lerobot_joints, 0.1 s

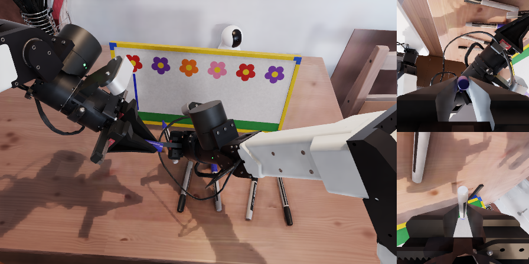R joints 39 119 69 10 -7 31, 397 59 70, 50 60 -62, -35 80 49, 12. L joints -20 93 81 -61 46 60, 284 75 214, -6 -75 -66, 99 4 -13, 15. Camera 2 -11 586, 65 1 -76, 5 -100 3
{"right_j1.pos": 39.0, "right_j2.pos": 119.4, "right_j3.pos": 69.2, "right_j4.pos": 10.2, "right_j5.pos": -7.4, "right_j6.pos": 30.5, "right_grip.pos": 14, "left_j1.pos": -19.6, "left_j2.pos": 93.0, "left_j3.pos": 80.6, "left_j4.pos": -61.1, "left_j5.pos": 46.2, "left_j6.pos": 59.6, "left_grip.pos": 18}

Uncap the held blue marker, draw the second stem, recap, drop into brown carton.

{"right_j1.pos": 39.6, "right_j2.pos": 121.2, "right_j3.pos": 71.0, "right_j4.pos": 9.8, "right_j5.pos": -4.8, "right_j6.pos": 33.0, "right_grip.pos": 0, "left_j1.pos": -19.2, "left_j2.pos": 92.3, "left_j3.pos": 80.2, "left_j4.pos": -60.9, "left_j5.pos": 46.8, "left_j6.pos": 59.5, "left_grip.pos": 0}
